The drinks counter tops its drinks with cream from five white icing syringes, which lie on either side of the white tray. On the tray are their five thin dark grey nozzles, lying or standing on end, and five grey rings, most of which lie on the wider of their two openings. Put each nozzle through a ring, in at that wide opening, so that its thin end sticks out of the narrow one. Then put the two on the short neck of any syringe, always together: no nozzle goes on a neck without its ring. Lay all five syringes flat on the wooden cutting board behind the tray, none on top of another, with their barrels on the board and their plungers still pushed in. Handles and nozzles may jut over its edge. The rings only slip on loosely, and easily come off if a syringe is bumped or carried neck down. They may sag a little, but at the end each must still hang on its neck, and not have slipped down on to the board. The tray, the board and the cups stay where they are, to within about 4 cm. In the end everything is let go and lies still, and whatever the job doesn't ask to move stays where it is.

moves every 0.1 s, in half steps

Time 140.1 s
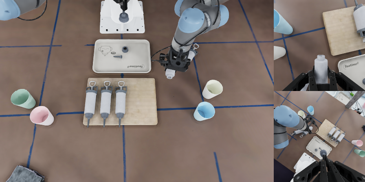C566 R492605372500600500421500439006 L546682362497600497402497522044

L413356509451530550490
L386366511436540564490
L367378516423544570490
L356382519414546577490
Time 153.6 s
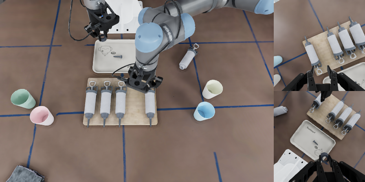C566 R463660388499600500421499438032 L513674337504600500411504545052

R341362412 L406512696505634487500
R341360412 L403514701507638488500
R344362414 L403514701510638487500
R346364415 L403514701513638487500
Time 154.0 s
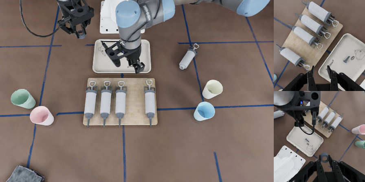C566 R444643377499600500421499438032 L502676360510600499449506586052

R361380424 L409512688513628487500
R378392431 L411510675512620488500
R405418448 L428526643511598490500
R430438461 L442542617509580493500
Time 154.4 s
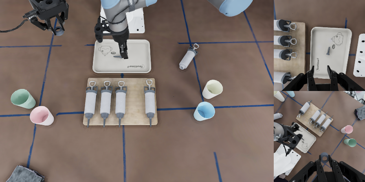C566 R428630369499600500421499438032 L491679381514599498497502600052

R454460475 L459548580508554495500
R474476485 L474550552504534498500
R486486492 L483538529503518499500
R493494496 L489524514501510498500
